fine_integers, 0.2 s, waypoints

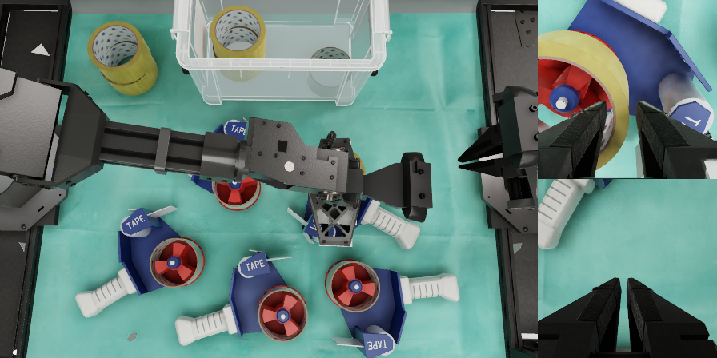R -6 -279 152, -1 50 -87, 100 3 1, 0. L -53 -101 79, -1 -20 -98, -100 3 1, 20. Camera -133 3 687, 19 1 -98, 1 -100 -1
-605,-27858,15202,-18956,-19556,-5140,0,-5348,-10129,7936,20828,-21400,1986,1969

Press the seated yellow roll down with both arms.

-605,-27861,15193,-18961,-19559,-5132,0,-5235,-9934,7373,20921,-21460,1854,2080
